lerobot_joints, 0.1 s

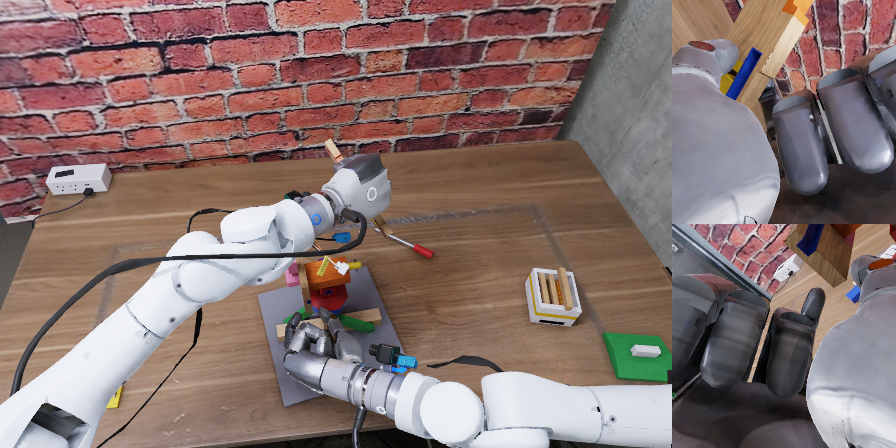R joints -26 -57 -72 -147 -147 27 22, 422 51 199, 100 6 1, 6 -100 4, 27, tips -57 -147 230, -54 -181 230, -26 -147 133, -5 -150 127, 11 -158 120. L joints 14 41 46 -118 92 -28 -14, 601 -55 300, 89 8 -44, 27 -88 39, 10, tips -67 158 213, -67 176 214, -34 149 119, -14 153 120, 4 157 115. Camera 41 66 873, 64 -10 -76, -15 -99 0
{"right_j1.pos": -26.5, "right_j2.pos": -57.2, "right_j3.pos": -72.5, "right_j4.pos": -146.6, "right_j5.pos": -146.8, "right_j6.pos": 27.3, "right_j7.pos": 21.6, "right_grip.pos": 29, "right_thumb_x.pos": -57.0, "right_thumb_y.pos": -147.0, "right_thumb_z.pos": 230.0, "right_index_x.pos": -53.9, "right_index_y.pos": -181.0, "right_index_z.pos": 229.9, "right_middle_x.pos": -26.2, "right_middle_y.pos": -147.2, "right_middle_z.pos": 132.5, "right_ring_x.pos": -5.1, "right_ring_y.pos": -150.0, "right_ring_z.pos": 127.0, "right_little_x.pos": 11.4, "right_little_y.pos": -158.2, "right_little_z.pos": 120.4, "left_j1.pos": 14.5, "left_j2.pos": 40.6, "left_j3.pos": 46.4, "left_j4.pos": -118.3, "left_j5.pos": 92.2, "left_j6.pos": -28.0, "left_j7.pos": -14.5, "left_grip.pos": 11, "left_thumb_x.pos": -67.2, "left_thumb_y.pos": 158.4, "left_thumb_z.pos": 212.8, "left_index_x.pos": -67.5, "left_index_y.pos": 176.2, "left_index_z.pos": 213.8, "left_middle_x.pos": -33.8, "left_middle_y.pos": 149.3, "left_middle_z.pos": 119.4, "left_ring_x.pos": -14.3, "left_ring_y.pos": 153.1, "left_ring_z.pos": 119.5, "left_little_x.pos": 3.8, "left_little_y.pos": 157.1, "left_little_z.pos": 114.7}

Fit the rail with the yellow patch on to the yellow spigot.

{"right_j1.pos": -26.5, "right_j2.pos": -57.2, "right_j3.pos": -72.5, "right_j4.pos": -146.6, "right_j5.pos": -146.8, "right_j6.pos": 27.3, "right_j7.pos": 21.6, "right_grip.pos": 31, "right_thumb_x.pos": -57.0, "right_thumb_y.pos": -147.2, "right_thumb_z.pos": 229.9, "right_index_x.pos": -53.7, "right_index_y.pos": -180.5, "right_index_z.pos": 229.8, "right_middle_x.pos": -26.2, "right_middle_y.pos": -147.2, "right_middle_z.pos": 132.4, "right_ring_x.pos": -5.1, "right_ring_y.pos": -149.9, "right_ring_z.pos": 127.1, "right_little_x.pos": 11.4, "right_little_y.pos": -158.2, "right_little_z.pos": 120.4, "left_j1.pos": 14.0, "left_j2.pos": 42.0, "left_j3.pos": 49.6, "left_j4.pos": -122.3, "left_j5.pos": 96.8, "left_j6.pos": -31.1, "left_j7.pos": -14.5, "left_grip.pos": 0, "left_thumb_x.pos": -67.3, "left_thumb_y.pos": 158.2, "left_thumb_z.pos": 212.9, "left_index_x.pos": -67.5, "left_index_y.pos": 176.2, "left_index_z.pos": 213.8, "left_middle_x.pos": -33.8, "left_middle_y.pos": 149.2, "left_middle_z.pos": 119.5, "left_ring_x.pos": -14.3, "left_ring_y.pos": 153.1, "left_ring_z.pos": 119.5, "left_little_x.pos": 3.8, "left_little_y.pos": 157.2, "left_little_z.pos": 114.6}
